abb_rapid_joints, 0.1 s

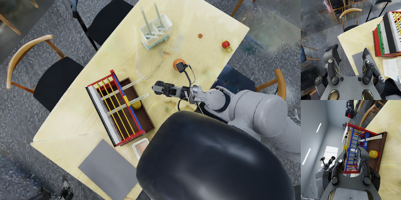R joints -135 -78 97 -132 -10 -11 18, 308 -185 225, 91 40 -13, 3 -36 -93, 30. L joints 118 -51 -122 -131 35 -18 -44, 379 330 291, 78 -35 -51, -41 -91 0, 69. Camera 196 -3 1179, 10 -13 -99, -80 -60 0
T_ROB_R: MoveAbsJ [-134.5,-78.3,97.0,-131.5,-9.7,-11.4,18.1], vmax, fine, tool0;
T_ROB_R: g_MoveTo 30.5;
T_ROB_L: MoveAbsJ [117.8,-51.4,-122.0,-130.6,34.9,-18.4,-43.5], vmax, fine, tool0;
T_ROB_L: g_MoveTo 69.2;

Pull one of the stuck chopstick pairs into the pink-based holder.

T_ROB_R: MoveAbsJ [-135.2,-80.1,95.2,-128.0,-7.6,-14.8,17.1], vmax, fine, tool0;
T_ROB_R: g_MoveTo 30.1;
T_ROB_L: MoveAbsJ [119.0,-51.7,-126.6,-128.4,32.4,-21.6,-43.3], vmax, fine, tool0;
T_ROB_L: g_MoveTo 69.5;
